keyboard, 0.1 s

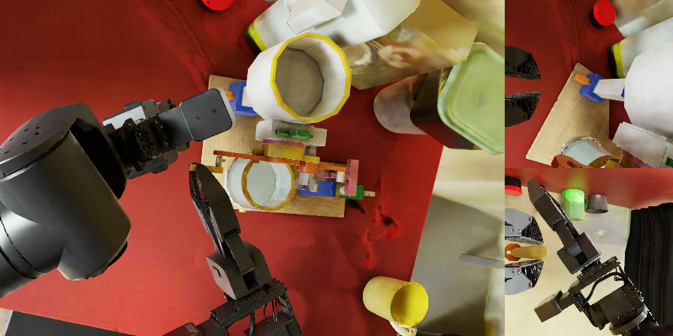R 192 669 3, -41 -9 91, 2 -100 -9, 20. L 191 777 74, 53 82 23, 40 0 -92, 15. Camera 868, 37 93 1, 93 -37 0

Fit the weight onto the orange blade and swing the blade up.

R> d1 x20
